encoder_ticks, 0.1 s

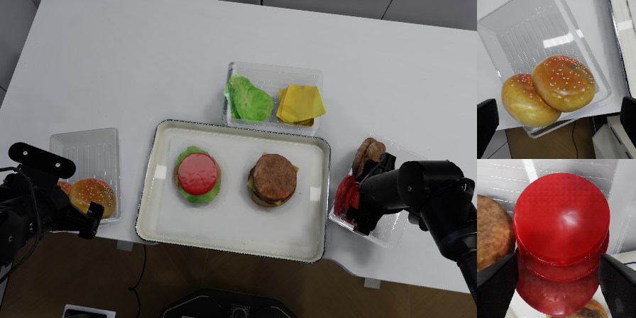R joints 17 97 -67 10 57 116, 317 -176 72, 10 16 -98, -96 27 -5, 64. L joints 5 59 -49 1 63 17, 224 316 153, 37 10 -93, -18 -97 -17, 99. Camera 142 17 755, 30 5 -95, 15 -99 0
2247,3149,1286,2163,2702,3372,64,2108,2721,1486,2056,2768,2237,99

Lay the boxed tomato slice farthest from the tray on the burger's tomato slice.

2235,3144,1304,2169,2684,3360,56,2108,2721,1486,2056,2768,2237,100
